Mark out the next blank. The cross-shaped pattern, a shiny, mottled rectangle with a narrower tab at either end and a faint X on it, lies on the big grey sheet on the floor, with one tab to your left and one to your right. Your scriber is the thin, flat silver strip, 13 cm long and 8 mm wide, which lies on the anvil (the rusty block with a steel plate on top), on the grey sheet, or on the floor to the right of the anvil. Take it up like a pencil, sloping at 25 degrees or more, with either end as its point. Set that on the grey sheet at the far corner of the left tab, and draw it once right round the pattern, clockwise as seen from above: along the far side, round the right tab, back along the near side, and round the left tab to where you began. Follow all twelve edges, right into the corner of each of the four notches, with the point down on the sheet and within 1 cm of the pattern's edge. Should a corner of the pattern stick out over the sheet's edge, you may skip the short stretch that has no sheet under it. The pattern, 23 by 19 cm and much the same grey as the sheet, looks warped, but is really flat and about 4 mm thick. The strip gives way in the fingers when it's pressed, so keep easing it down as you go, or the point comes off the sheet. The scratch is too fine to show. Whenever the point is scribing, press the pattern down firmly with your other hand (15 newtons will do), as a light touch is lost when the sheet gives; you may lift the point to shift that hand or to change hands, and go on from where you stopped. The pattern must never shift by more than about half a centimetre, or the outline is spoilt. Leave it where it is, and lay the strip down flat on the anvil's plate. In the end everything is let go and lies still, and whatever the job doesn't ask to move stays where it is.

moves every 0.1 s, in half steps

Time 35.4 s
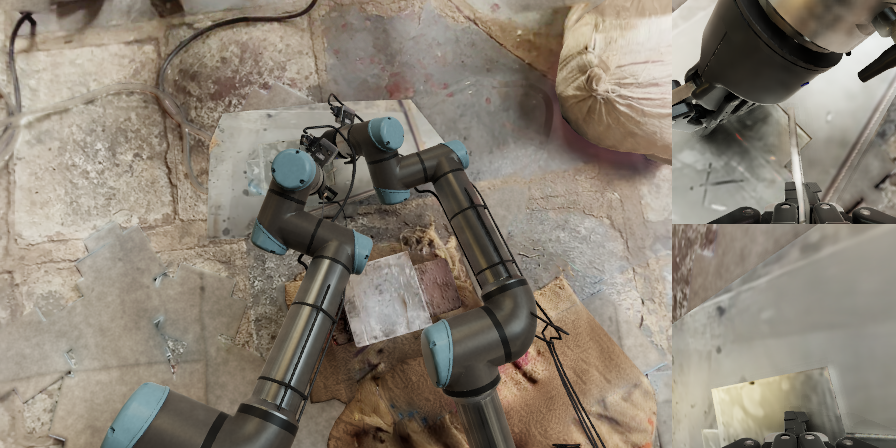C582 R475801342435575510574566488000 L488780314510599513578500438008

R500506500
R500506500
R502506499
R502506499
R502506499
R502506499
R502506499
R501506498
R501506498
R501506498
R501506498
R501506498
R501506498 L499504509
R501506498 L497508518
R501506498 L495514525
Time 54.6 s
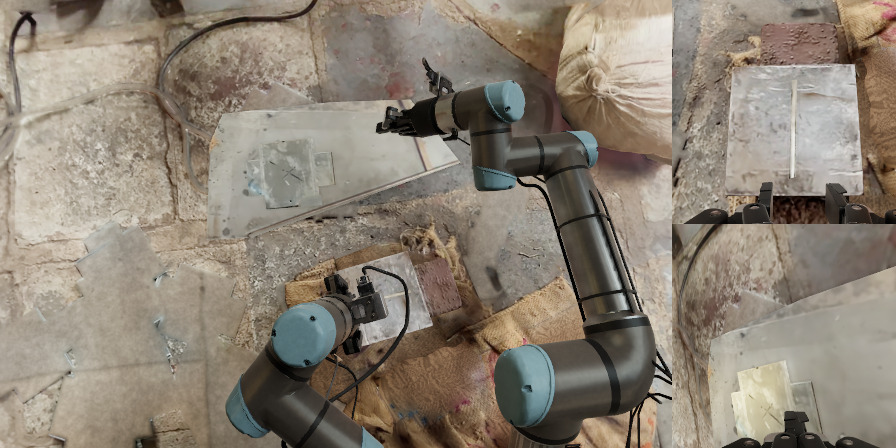C582 R523756341435575511574566489000 L507727242524597507527500404040

L498486499
hold
L502506501
L502510501
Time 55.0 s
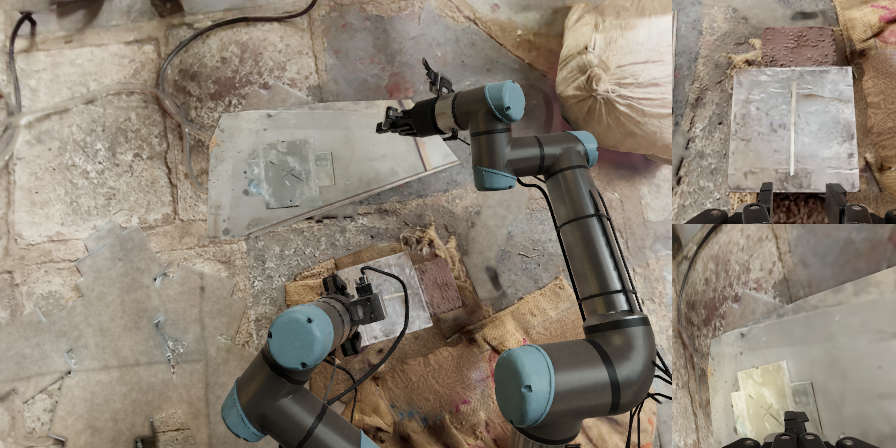C582 R523756341435575511574566489000 L507724241525597507527500404040

L502510501
L502510501
L502510499
L502508499
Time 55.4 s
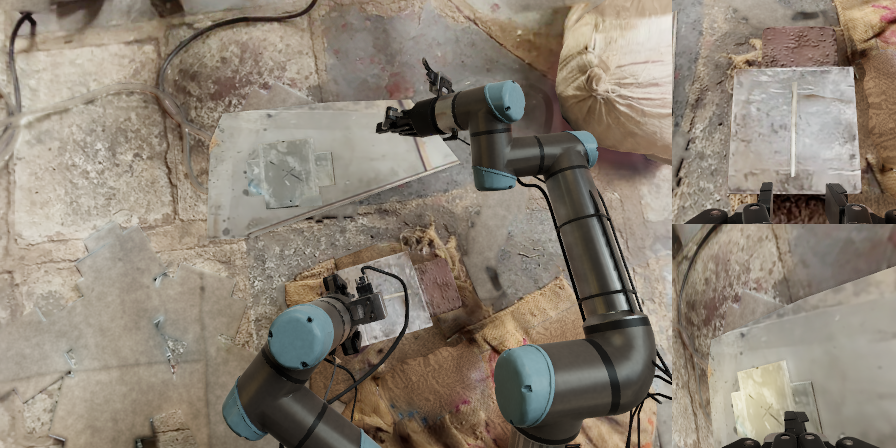C582 R523756341435575511574566489000 L507725242525597507527500404040

hold
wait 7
L498496501
L498496501
hold
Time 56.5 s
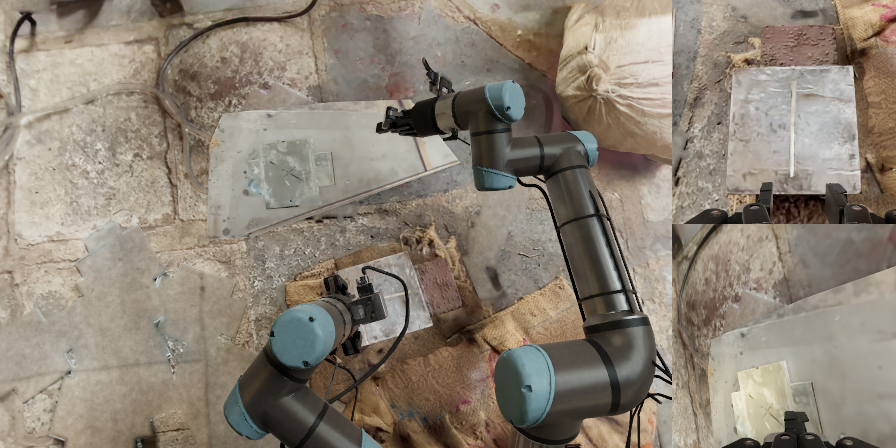C582 R523756341435575511574566489000 L507726241524597507527500404040

hold
hold
hold
hold
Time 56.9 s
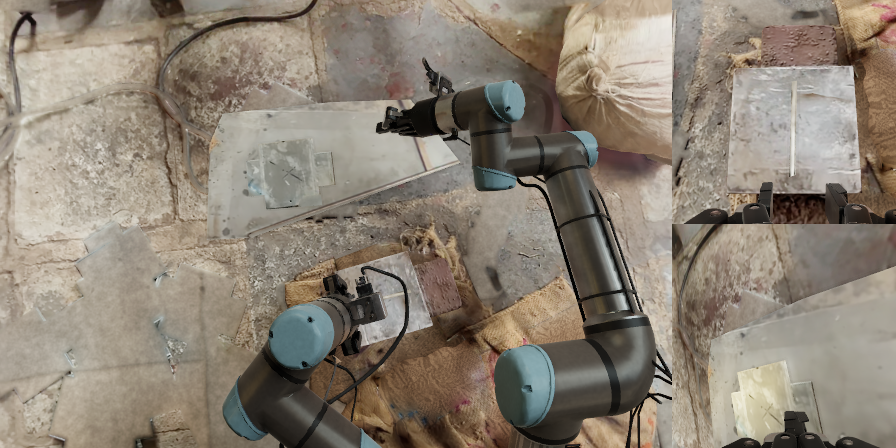C582 R523756341435575511574566489000 L507726241525597507527500404040

hold
hold
hold
hold
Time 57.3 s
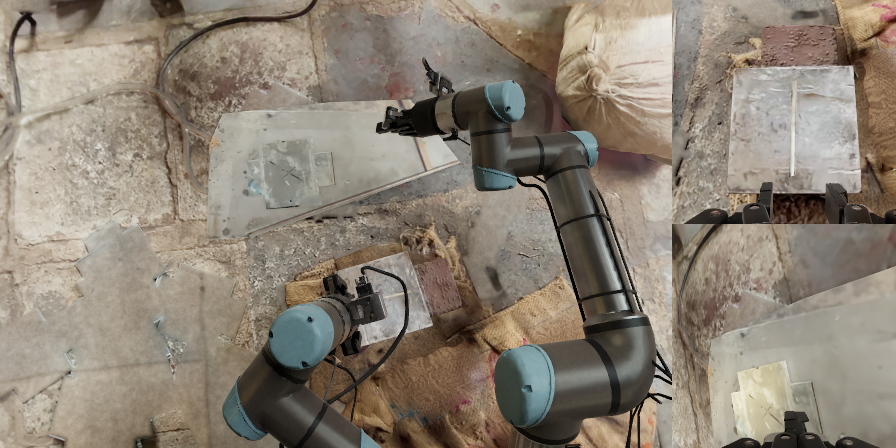C582 R523756341435575511574566489000 L507726241525597507527500404040

hold
hold
hold
hold
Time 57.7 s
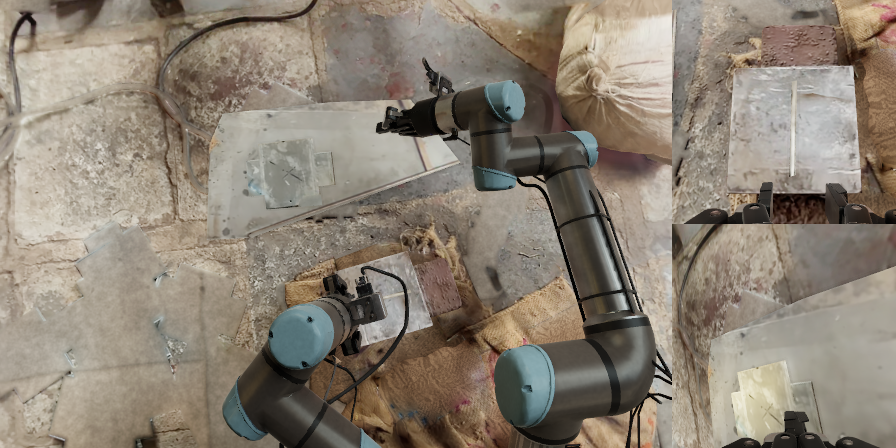C582 R523756341435575511574566489000 L507726241525597507527500404040

done
